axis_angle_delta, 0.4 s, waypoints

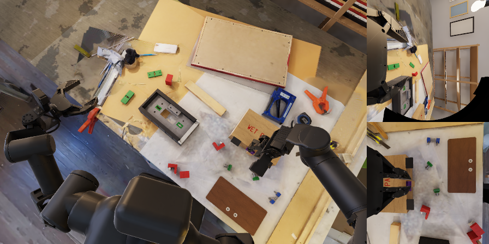R 392 -289 85, 0 1 -100, 29 96 1, 24. L 376 444 211, 91 -34 -26, -36 -93 -3, 108. Camera 158 -38 957, 27 9 -96, 36 -93 1

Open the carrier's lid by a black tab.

right position: 0.1 -0.1 0.0; rotation: -0.83 -0.55 0.11 0.5; gripper: 3.8
